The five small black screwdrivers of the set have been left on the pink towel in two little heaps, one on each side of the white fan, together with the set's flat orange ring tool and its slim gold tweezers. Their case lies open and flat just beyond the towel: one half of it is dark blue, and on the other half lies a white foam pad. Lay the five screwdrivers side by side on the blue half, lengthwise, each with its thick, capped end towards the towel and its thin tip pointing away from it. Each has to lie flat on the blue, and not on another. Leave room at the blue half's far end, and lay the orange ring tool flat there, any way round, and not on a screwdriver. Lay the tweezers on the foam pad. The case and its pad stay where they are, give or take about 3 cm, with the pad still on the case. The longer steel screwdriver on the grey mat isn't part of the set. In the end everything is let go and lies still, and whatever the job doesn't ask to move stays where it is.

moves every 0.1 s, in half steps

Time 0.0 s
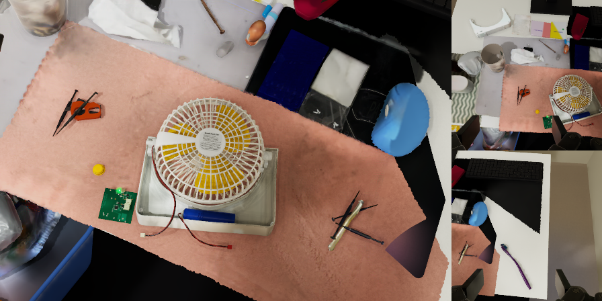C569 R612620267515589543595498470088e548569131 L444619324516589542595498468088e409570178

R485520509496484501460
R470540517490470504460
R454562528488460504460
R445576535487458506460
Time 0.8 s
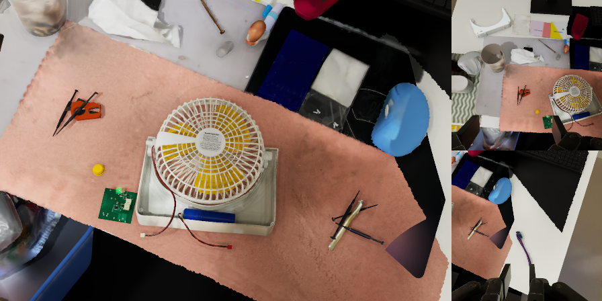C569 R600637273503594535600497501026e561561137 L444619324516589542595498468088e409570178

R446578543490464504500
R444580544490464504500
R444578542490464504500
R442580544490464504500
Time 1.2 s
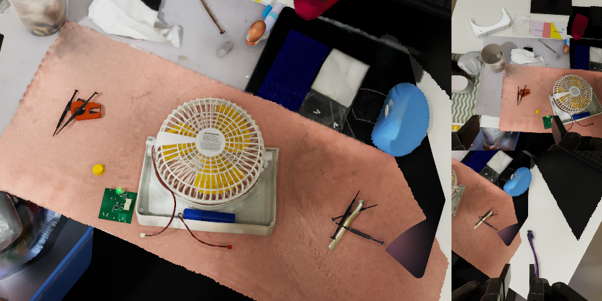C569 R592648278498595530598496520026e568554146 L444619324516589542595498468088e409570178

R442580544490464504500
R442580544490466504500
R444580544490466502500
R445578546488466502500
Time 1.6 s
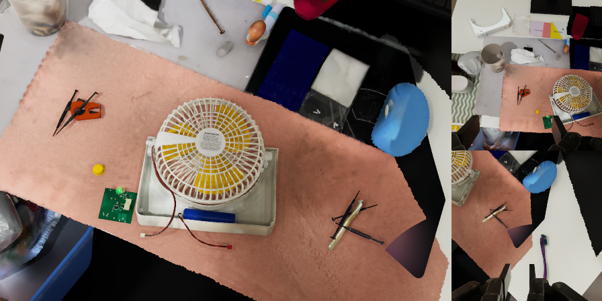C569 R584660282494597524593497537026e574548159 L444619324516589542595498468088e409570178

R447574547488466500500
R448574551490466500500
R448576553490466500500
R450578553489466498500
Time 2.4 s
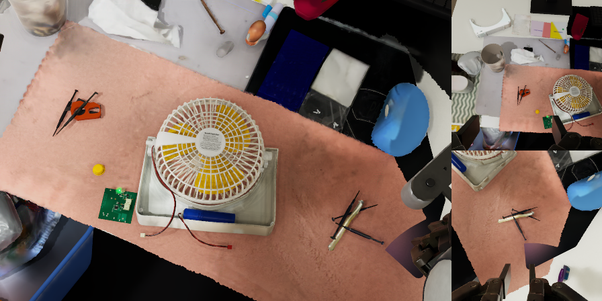C569 R568682291492599511574499568026e574542193 L444619324516589542595498468088e409570178

R450584551493466495500
R449584549493466495500
R457588544493466493500
R464586538493470493500
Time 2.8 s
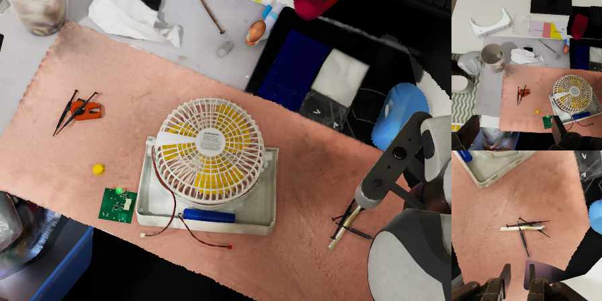C569 R562693296495600505560499580026e569545209 L444619324516589542595498468088e409570178

R471580533495474495500
R477568530497478496500
R482550525498484498500
R487540520498484498500
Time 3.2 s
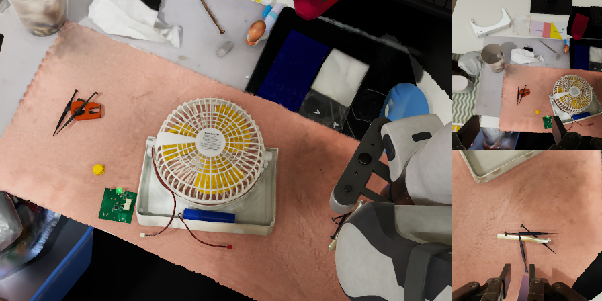C569 R559703298497600502551500586026e565549221 L444619324516589542595498468088e409570178

R490532516500484498500
R492528513500484498500
R494526511500486498500
R494524511500486498500
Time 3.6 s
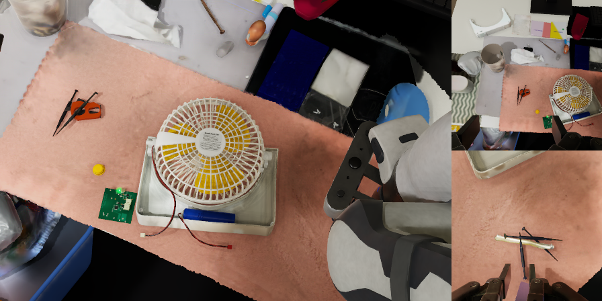C569 R559706298498600500545501589026e564551225 L444619324516589542595498468088e409570178

R494524513501486496500
R496526513501486496500
R496524513501488496500
R498518511501490496500
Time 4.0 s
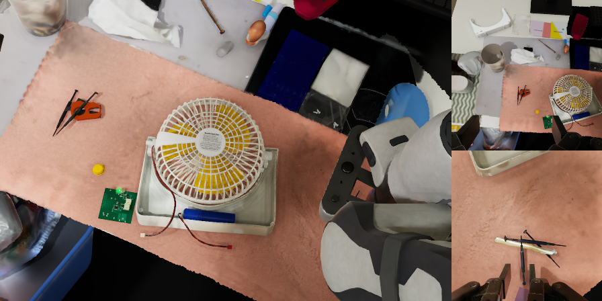C569 R558709298499600500541501591026e563552227 L444619324516589542595498468088e409570178

R500512512502492498500
R500506512502494498500
R500504510
R500504510
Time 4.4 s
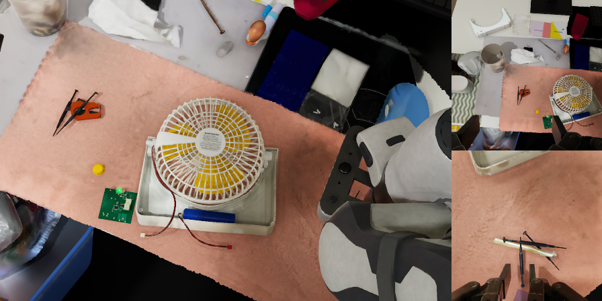C569 R558710299500600500539500592026e563553228 L444619324516589542595498468088e409570178

R501504508
R501504506
R500504502
hold
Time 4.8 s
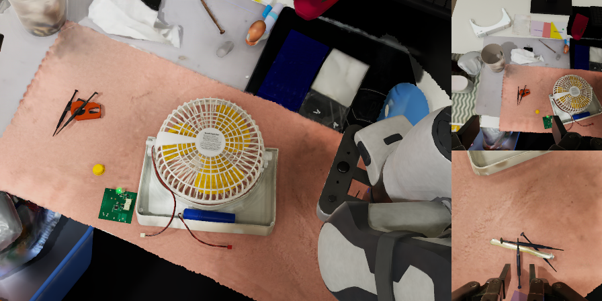C569 R558710300500600500538500593026e563553229 L444619324516589542595498468088e409570178

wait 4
R498504500
R496510501
R496514501500498500500
R498520500
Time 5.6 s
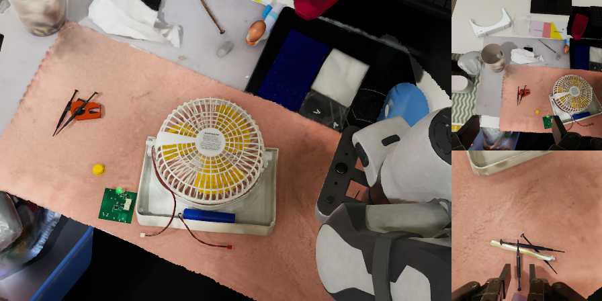C569 R558711300500600500537500593026e562554230 L444619324516589542595498468088e409570178

R500522500
R500524500
R502522502
R502520502
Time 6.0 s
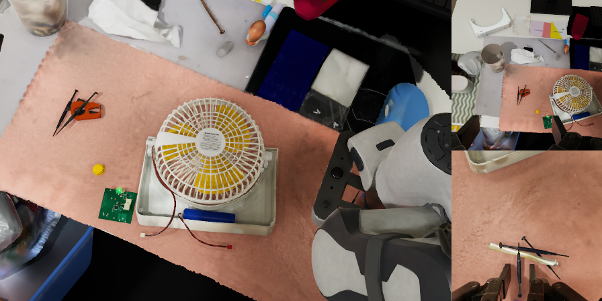C569 R557714299501600500537499593026e562555232 L444619324516589542595498468088e409570178

R502518502
R502516502
R500500500
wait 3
R500498500500500500474
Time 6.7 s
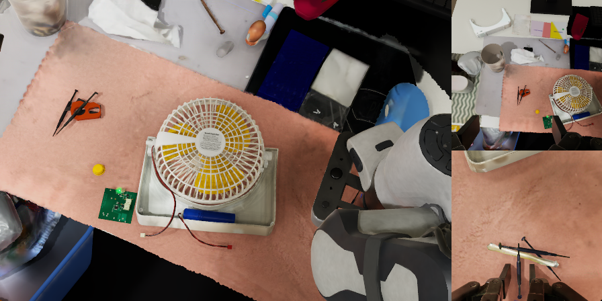C569 R557715300501600500537499593025e561556232 L444619324516589542595498468088e409570178

R500498500500500500474
R500498500500500500476
R502498498500500500493
R502498498500500500495
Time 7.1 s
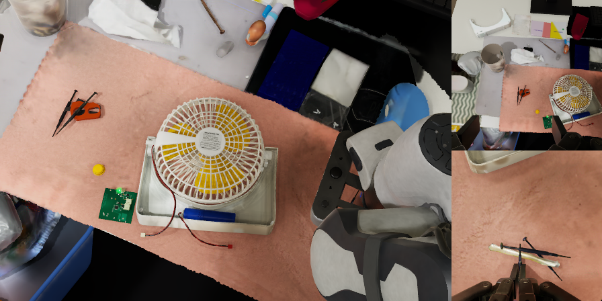C569 R557714300501600500536499593005e561556232 L444619324516589542595498468088e409570178

R502498498500500500495
R502498498500500500495
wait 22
R507496495 L501512504498484500460
R515492491 L501522506494468501460
R519486491 L502540512492454503460
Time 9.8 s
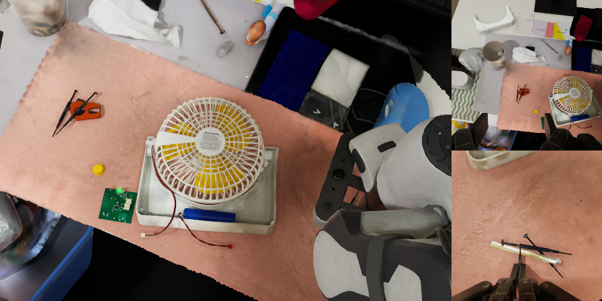C569 R558714299501600500537500593005e562555232 L444621323513590542597497476064e410569178

R521482492 L499554518493448505460
R513464496 L498562523492444503460
R506450499 L498566525490444502469
R497428505500514500495 L500566524490444500479
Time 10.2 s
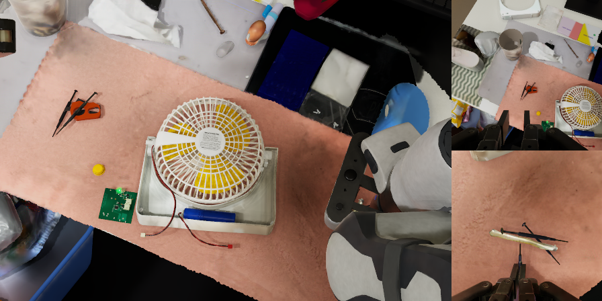C569 R561711299501600501537499593005e564553228 L445629325500592539600499503019e420564181

R489410510498530500495 L502564526491444497494
R476410528498544498495 L502562526491444497500
R463416549498550498495 L504562526491444495500
R451442571498552498495 L504560526491444495500
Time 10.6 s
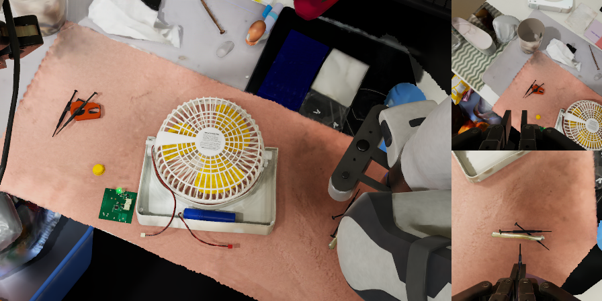C569 R560699301501600500555499583005e565549221 L445640327489594534595500531016e429558188

R446468590498554498495 L507556527493444493500
R443492599495554497495 L509554529493444493500
R444508604495554497495 L511554531493444493500
R441520611493554497495 L511556531492444491500
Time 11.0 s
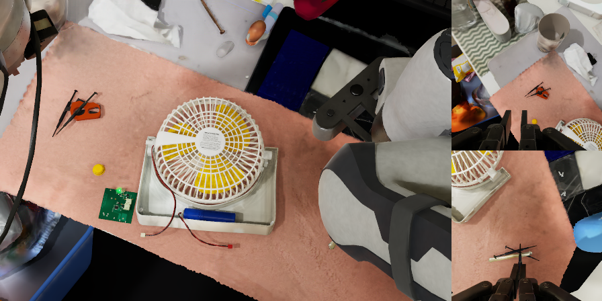C569 R554693312502600500575498566005e563550222 L445649329482595527583500556016e437553198

R438528614494556499495 L513556530492444491500
R434530614494556499495 L513558530492444489500
R430528615492558501495 L513558530492444489500
R427526613492556503495 L515560532494446489500
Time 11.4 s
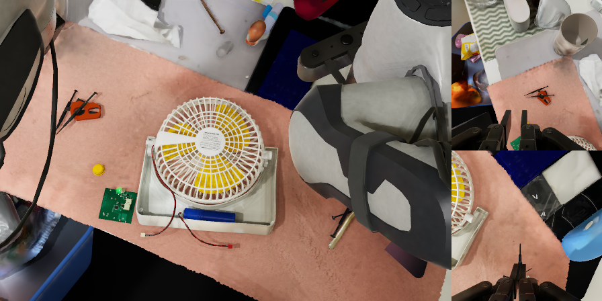C569 R549693324504600498590497543005e559556231 L445657331478596518564500577016e442548211

R425524614492556503495 L515560532494446489500
R424524614494556503495 L515560530494444487500
R421526612494556503495 L515560530494444487500
R419526611495556505495 L513560530496444488500
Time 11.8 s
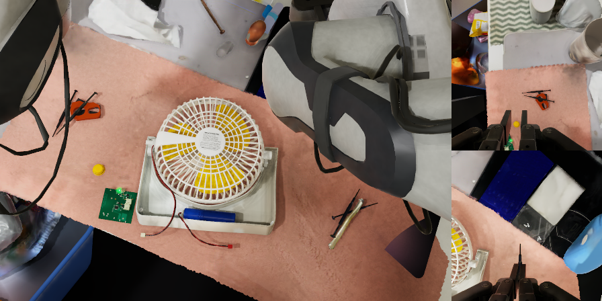C569 R543693338503600495599497516005e555563240 L447667334479597510539499592016e444545224

R417528609495556505495 L513560530496444488500
R417528609495556505495 L511562531498446490500
R417530609495554505495 L509560531498446490500
R416546605495554505495 L509562531498446490500
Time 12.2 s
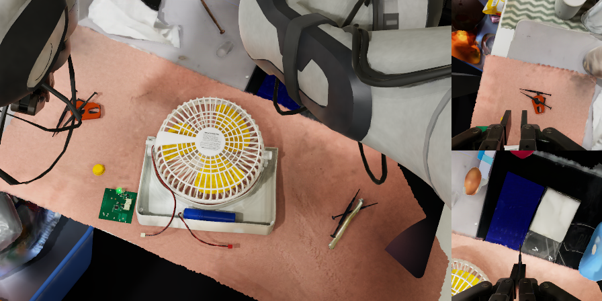C569 R537693351502600494599498488005e551572248 L448676336483598503511499599016e441544238

R417560599495554507495 L509562531498446490500
R424588579495554507495 L509562531500446490500
R433608562495552507495 L511562531500448490500
R444610540495536507495 L511564531500448490500
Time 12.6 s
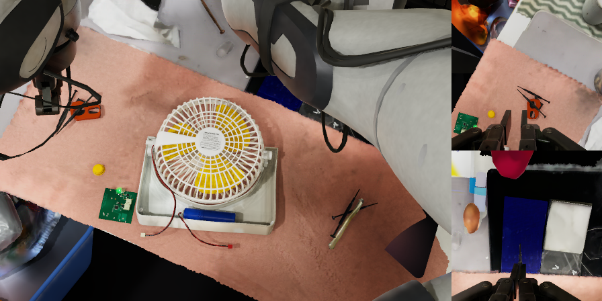C569 R532702360500600493593498462005e548584255 L449685338486599499483499599016e435544251

R452600526495522507495 L511564531502446489500
R455570522497510507495 L513564530502446488500
R457544519499506508495 L513564530502446488500
R457524519502504510495 L509564529504446489500
